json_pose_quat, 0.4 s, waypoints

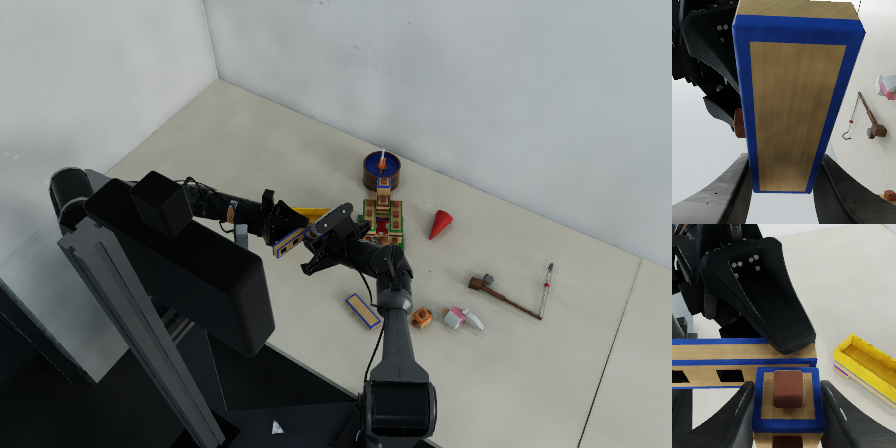R 181 -25 283, 20 86 -47, 97 -25 -5, 31. L 190 15 277, 28 -96 -6, -3 6 -100, 31. Camera -346 -411 1176, 51 33 -79, 53 -85 -1
{"right": {"position": [0.181, -0.025, 0.283], "rotation": [0.333, -0.686, -0.514, -0.393], "gripper": 0.031}, "left": {"position": [0.190, 0.015, 0.277], "rotation": [0.093, -0.107, 0.721, -0.679], "gripper": 0.031}}

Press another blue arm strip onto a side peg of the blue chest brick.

{"right": {"position": [0.180, -0.019, 0.290], "rotation": [0.346, -0.683, -0.507, -0.396], "gripper": 0.000}, "left": {"position": [0.176, 0.009, 0.280], "rotation": [0.077, -0.082, 0.719, -0.686], "gripper": 0.000}}
